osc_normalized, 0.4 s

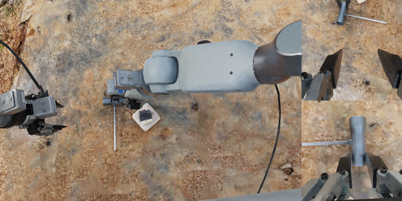R 386 86 22, 4 38 -92, 100 -8 0, 20. L 332 233 162, 5 -49 -87, -99 -10 0, 51. Camera 114 36 1188, 22 -3 -98, -12 -99 0

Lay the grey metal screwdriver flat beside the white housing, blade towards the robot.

[-0.007, 0.003, 0.001, 0.000, 0.000, 0.000, 0.10, 0.000, 0.000, 0.000, 0.000, 0.000, 0.000, -0.02]
